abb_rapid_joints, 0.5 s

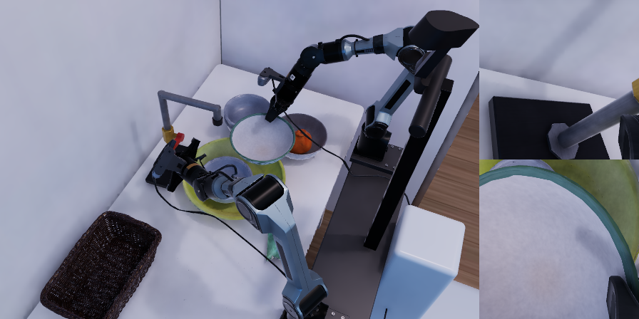R joints 13 76 -51 28 45 -3, 286 -161 191, 33 42 -84, 9 -90 -42, 6. L joints -25 114 -65 13 -24 -49, 496 67 149, 81 -46 -37, -16 -77 61, 0. Camera -46 754 1186, 27 -57 -78, -90 -43 0
T_ROB_R: MoveAbsJ [13.1,75.5,-50.8,28.1,45.4,-3.4], vmax, fine, tool0;
T_ROB_R: g_MoveTo 5.6;
T_ROB_L: MoveAbsJ [-24.7,114.4,-64.6,12.5,-24.3,-49.1], vmax, fine, tool0;
T_ROB_L: g_MoveTo 0.0;

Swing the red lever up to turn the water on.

T_ROB_R: g_MoveTo 0.0;
T_ROB_L: MoveAbsJ [-22.5,115.4,-67.4,24.8,-42.1,-75.8], vmax, fine, tool0;
